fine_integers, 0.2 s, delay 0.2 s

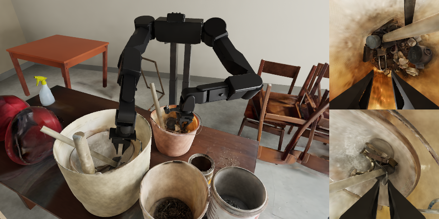R 681 -105 181, 21 -17 -96, -38 89 -24, 18. L 411 104 144, 11 -13 -99, -92 -38 -5, 40. Camera 1219 214 798, -80 -20 -56, -24 97 0
68116,-10481,18099,-6055,28883,-3205,1806,41098,10425,14367,25602,-17148,2538,3998

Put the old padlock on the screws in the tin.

67068,-10392,25791,-6160,28913,-3224,1896,41948,10167,9654,27323,-16612,1989,4872
